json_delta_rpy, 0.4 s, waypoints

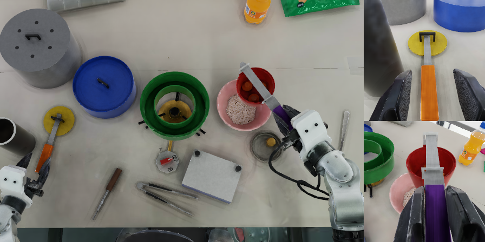R 354 -194 182, 76 55 -35, 63 -76 17, 20. L 230 329 52, 92 -14 -36, -16 -99 -2, 39. Camera 93 -16 923, 29 3 -96, 10 -99 0

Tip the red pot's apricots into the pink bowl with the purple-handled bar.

{"right": {"position": {"x": 5.3, "y": -20.2, "z": -11.3}, "rotation": {"roll": -6.1, "pitch": -4.5, "yaw": -1.5}, "grip": 0.00}, "left": {"position": {"x": 0.0, "y": -0.1, "z": -0.1}}}
